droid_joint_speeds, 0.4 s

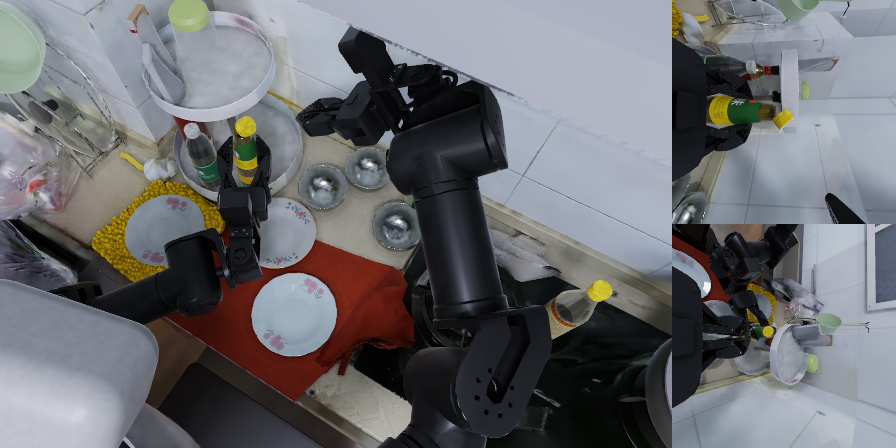R joints -88 -20 66 -65 -42 34 68, 570 77 339, -6 81 -58, 100 7 0, 0. L joints -14 14 -37 -103 13 12 74, 555 209 203, 82 58 6, 58 -82 -3, 42. Camera 175 -227 974, 37 22 -90, 52 -86 0

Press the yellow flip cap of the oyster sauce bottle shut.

[0.05, 0.17, 0.01, 0.01, -0.01, 0.05, -0.16, 1.00, 0.00, 0.00, 0.00, 0.00, 0.00, 0.01, 0.00, 1.00]
